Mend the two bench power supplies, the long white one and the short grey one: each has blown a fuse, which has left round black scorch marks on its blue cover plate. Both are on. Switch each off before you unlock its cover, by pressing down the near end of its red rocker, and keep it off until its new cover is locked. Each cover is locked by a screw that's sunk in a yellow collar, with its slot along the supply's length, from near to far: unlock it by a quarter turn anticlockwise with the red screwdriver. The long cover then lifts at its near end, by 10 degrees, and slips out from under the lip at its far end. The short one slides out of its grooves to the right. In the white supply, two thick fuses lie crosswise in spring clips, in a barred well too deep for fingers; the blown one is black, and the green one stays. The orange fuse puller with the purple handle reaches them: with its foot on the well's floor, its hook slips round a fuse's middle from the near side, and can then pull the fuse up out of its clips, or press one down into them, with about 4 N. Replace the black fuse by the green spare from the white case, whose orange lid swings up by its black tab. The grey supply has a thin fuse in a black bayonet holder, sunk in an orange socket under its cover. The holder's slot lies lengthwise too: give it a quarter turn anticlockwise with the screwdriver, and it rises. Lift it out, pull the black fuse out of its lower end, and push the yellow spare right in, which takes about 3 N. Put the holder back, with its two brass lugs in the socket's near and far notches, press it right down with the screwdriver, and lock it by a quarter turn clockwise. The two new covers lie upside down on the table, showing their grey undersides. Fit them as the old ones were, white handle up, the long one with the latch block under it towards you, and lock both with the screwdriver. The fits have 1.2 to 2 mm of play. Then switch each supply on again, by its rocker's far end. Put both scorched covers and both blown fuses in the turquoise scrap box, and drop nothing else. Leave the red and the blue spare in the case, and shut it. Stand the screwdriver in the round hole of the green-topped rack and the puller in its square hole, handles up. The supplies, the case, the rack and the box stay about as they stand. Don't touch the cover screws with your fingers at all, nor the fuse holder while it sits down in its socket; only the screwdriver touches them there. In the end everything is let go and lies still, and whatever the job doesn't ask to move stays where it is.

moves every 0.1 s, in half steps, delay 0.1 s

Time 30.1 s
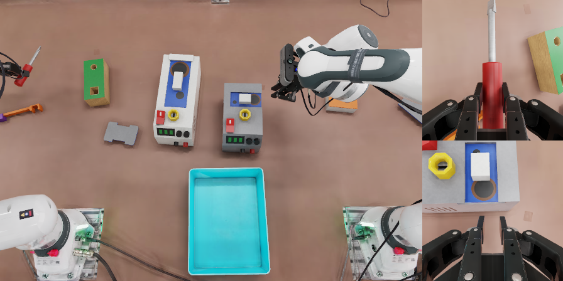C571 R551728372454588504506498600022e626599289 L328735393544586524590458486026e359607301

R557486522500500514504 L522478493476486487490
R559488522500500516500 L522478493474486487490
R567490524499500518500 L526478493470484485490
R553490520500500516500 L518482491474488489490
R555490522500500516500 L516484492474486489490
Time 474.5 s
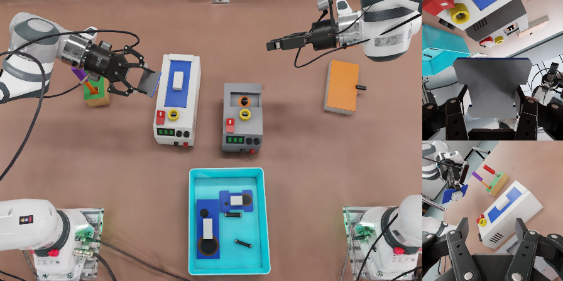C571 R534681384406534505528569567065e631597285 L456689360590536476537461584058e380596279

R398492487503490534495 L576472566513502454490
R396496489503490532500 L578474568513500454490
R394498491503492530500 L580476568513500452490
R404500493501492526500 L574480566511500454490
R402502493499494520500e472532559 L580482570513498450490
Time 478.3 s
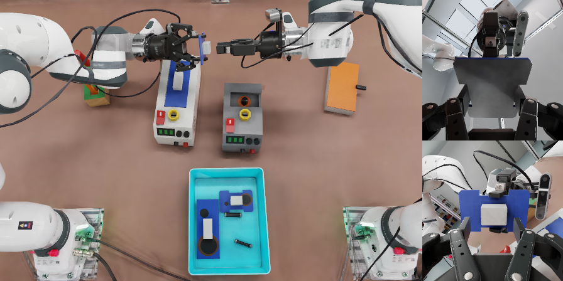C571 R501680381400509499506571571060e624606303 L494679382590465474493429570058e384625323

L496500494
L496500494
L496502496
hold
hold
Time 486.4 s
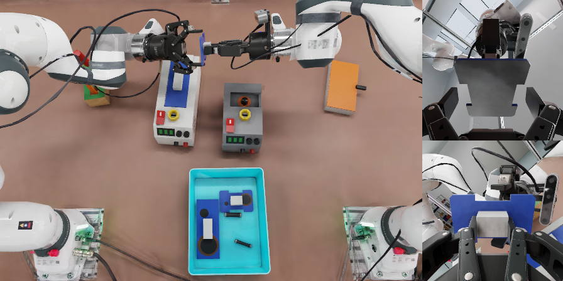C571 R493680381400509499505570571041e622608306 L493679381590465474493430571088e384624322

R496502504
R496502502
R496500502
R496500502
R496500502
R496500502
R496500502
R496500502
R496500502
hold
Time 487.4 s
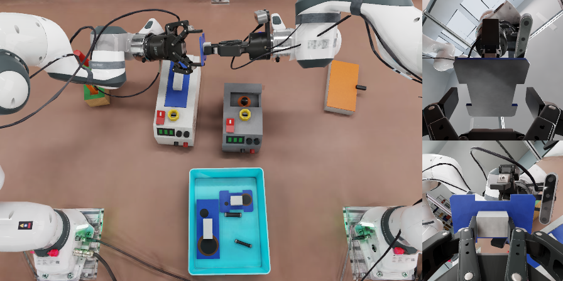C571 R493680381400509499506571570041e622608306 L493679381590466474494429570088e384624322

hold
hold
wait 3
R506500500 L484502498
R512500500 L472502499
R532500501498500496490 L442502500500500502500
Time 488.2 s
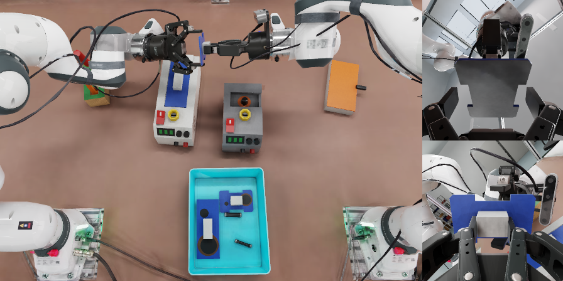C571 R493680381400508499506571570041e622609306 L493680382591466474494429571088e383624322

R552500502496500494490 L418500502502500504500
R552500498496500492490 L424496498
R572504492492500484490 L426488500506500512500
R590504485491500476490 L436482502507500520500
R609504481487500470490 L440476504507500526500
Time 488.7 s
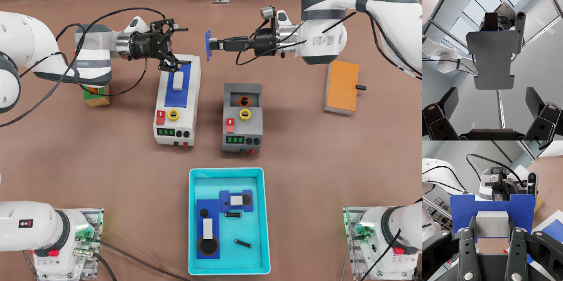C571 R498682385401511501509573568041e624608306 L482680384593471477495428569088e380621319

R595500479491502472490 L454480503505502524500
R599500479489502472490 L454482505503500528492
R603504477489502468490 L452486507503500530492
R613510479485504466490 L446488510505498532493
R595506481489504472490 L454490507503500526500
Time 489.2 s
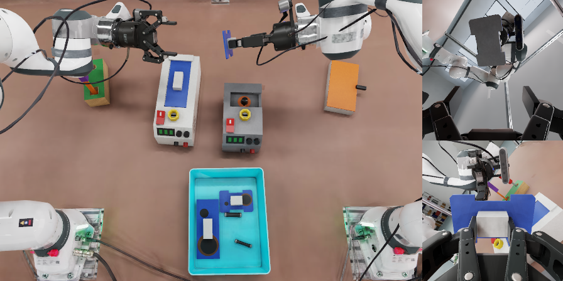C571 R513683387404527501521576562041e627603299 L473676387597487478505424565080e379613311

R599504481489504472490 L452490509503498526500
R603508481489504470490 L450492509503498530500
R613510483487506468490 L446494512503498532500
R595504483489506474490 L456494509501500526500
R597504481489506474490 L452494509503498526493
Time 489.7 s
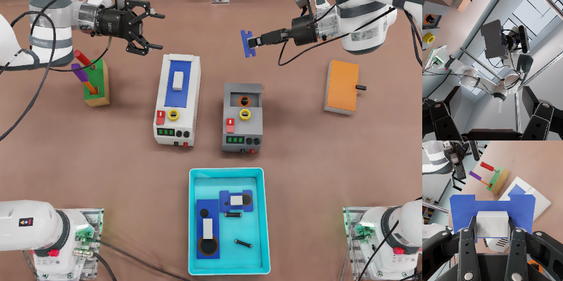C571 R530685389410543501537575554041e629600292 L463673390598506481517422561080e378606303

R601504479487506472490 L450498511503498530493
R611506479485506468490 L442500512503498534493
R593502479489506474490 L454498509501498526500
R595500477489506476490 L450496513503498526500
R601502475487506474490 L448502512503498528500
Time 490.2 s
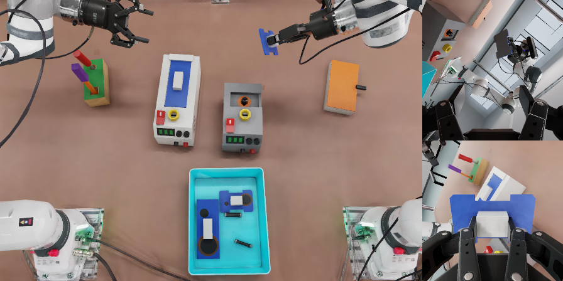C571 R544687391418557502551572548041e631598287 L455671393596523484528423558073e377602297

R613506475485508470490 L440506516503498534500
R593500473487506476490 L452504513501498526500
R595498471487508476490 L450502515501498528493
R599500471487508474490 L447506516503498530493
R611504471485510470490 L439510520503498534493
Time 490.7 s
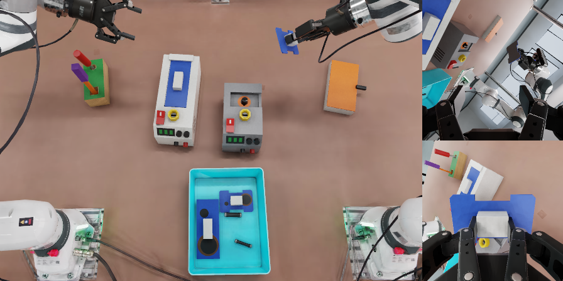C571 R557689393427568503563566541041e633597285 L446672395592538488538426556070e377600292

R591500469487506476490 L451506517501498526500
R593500471487508476490 L449506517501498526500
R599500471487508474490 L443512516503498528500
R609502473487512470490 L435516518503498534500
R589496473489508478490 L449510517501498526500
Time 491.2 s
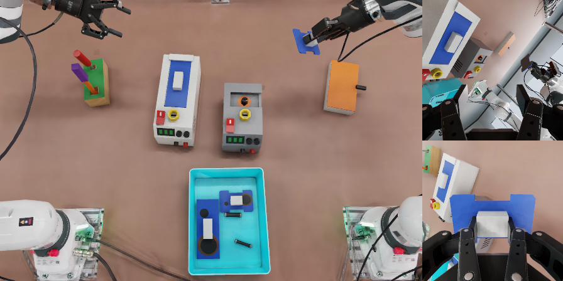C571 R575691394441581503577555532041e634596282 L435674397583556493550432553066e377598288

R591496475489510476490 L447510516501498528494
R597496475489510474490 L443516516503498530494
R609498477487512470490 L436522516503496534495
R587494477489510478490 L450516515501496526500
R591492479489512476490 L448518510501496526500
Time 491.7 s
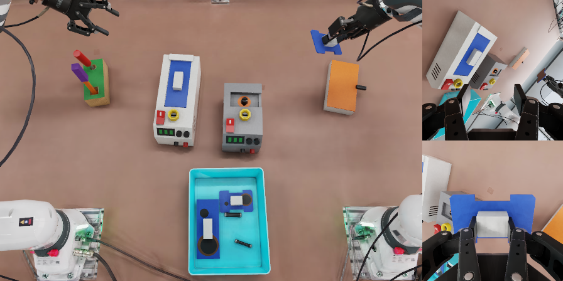C571 R590693396454589503586544524041e635596281 L425676399572569497560439551061e377597285

R597494479489512474490 L444524510503496530500
R607496479489514470490 L434530508503496534500
R587494477491512476490 L448526504501496526500
R589494477491512476490 L448528500501496528495
R597494477489514474490 L442534500503496530495
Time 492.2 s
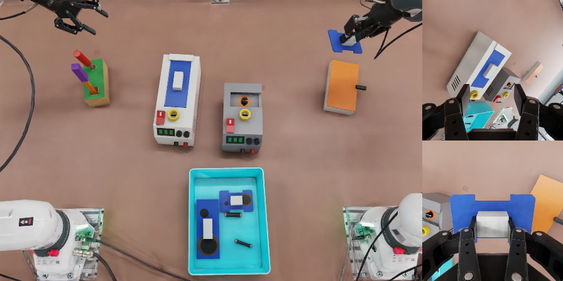C571 R604695398467594504594532516041e636596281 L415679401560580502568447550061e377596283

R609494479489516470490 L434540500503496534495
R589492479491512476490 L450532499501496526500
R591494479491512476490 L448534496501496528500
R595498479491514474490 L444538496503496530500
R607500481489516470490 L434544496503494534500
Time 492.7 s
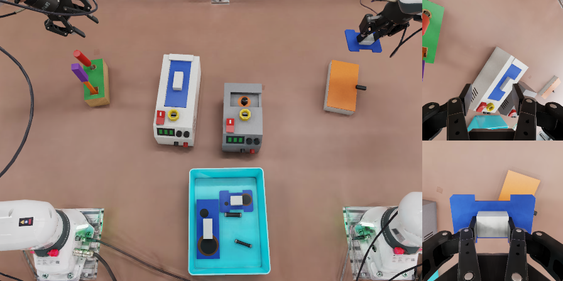C571 R618696399481598504598519508041e637596281 L406684402547588506575456549056e377596281

R587498481491514476490 L450534495501496528500
R579498482491512478490 L444538494503496530500
R572500484491512480490 L434546494505496534500
R566500484491510482490 L434546494505494534500
R551500483490508486490 L430554494505494536500
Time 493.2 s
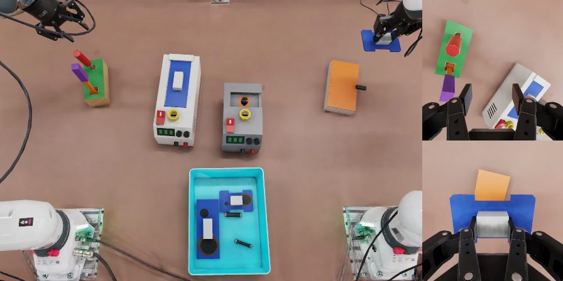C571 R631696399496600504600504500041e638596281 L393692402527595512582471549056e377595278

R537500483490506492490 L430556494505494536500
R527500483490504494490 L434556496505494536500
R523500483490502494490 L450558499503496528500
R523500483492502494490 L468554501501496518495
R521500483492502496490 L480550503500498512500
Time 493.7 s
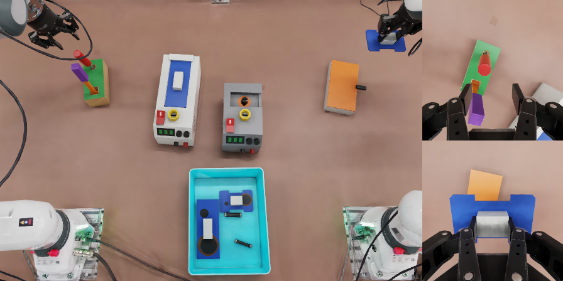C571 R634696399498600503600502498041e638596281 L383701401510598516585483550056e377595277

R516500484494502496490 L484546508500498510500
R510500490 L486542512498498510500
R504498494 L490536514498498508500
L494534516498498506500
L495534518498498506500
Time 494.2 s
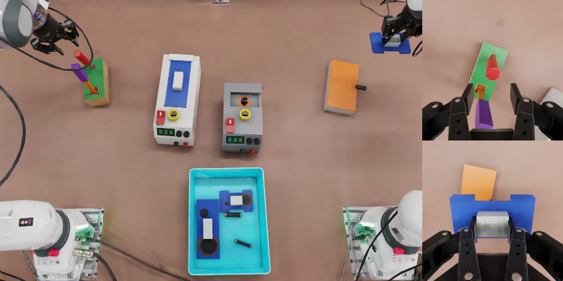C571 R636696397500600500600500497041e638596281 L380706400506598517585486551051e377595278

L497536518496498504500
L497538518496498504500
L497538518
L497532518
L498526516
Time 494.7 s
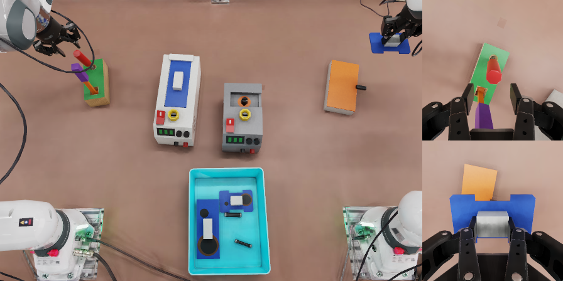C571 R636696397500600499600500497041e638596281 L380709400506598517585486551051e377596280

L500522516
L500518514
L500514516
L500510516
L500504514
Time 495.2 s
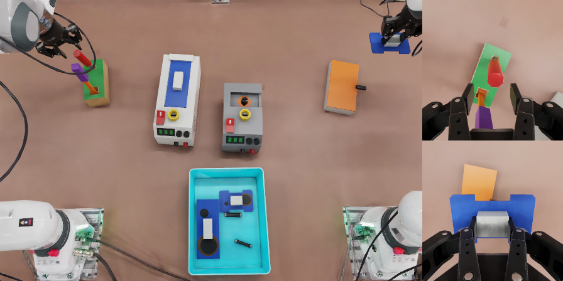C571 R636696397500600499600500497041e638596281 L380712401504599516585488551051e377596282

L500500508
hold
L500496498
L500496494
L500498494
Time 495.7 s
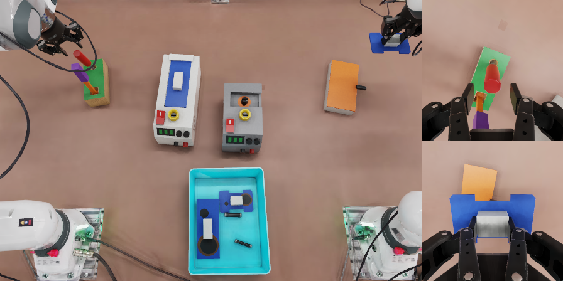C571 R636696397500600499600500497041e638596281 L380712403504599516585488551051e377597284

L500498492
L498498492
L498498492
L498498494
L498496494
L498496496
L498496496
L498496496
L498496496
L500496496
L500498496
hold
